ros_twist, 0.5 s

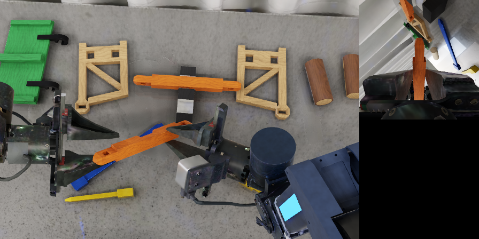R 403 20 107, 41 89 -22, -66 13 -74, 22. L 365 114 162, 6 -96 -25, -65 15 -74, 40. Camera 163 2 834, 35 1 -94, 2 -100 0

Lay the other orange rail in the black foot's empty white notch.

right_twist: {linear: {x: 0.000, y: 0.000, z: 0.001}, angular: {x: 0.00, y: 0.00, z: 0.00}}
right_gripper: {position: 0.000}
left_twist: {linear: {x: -0.003, y: 0.032, z: 0.008}, angular: {x: 0.00, y: 0.00, z: 0.00}}
left_gripper: {position: 0.040}
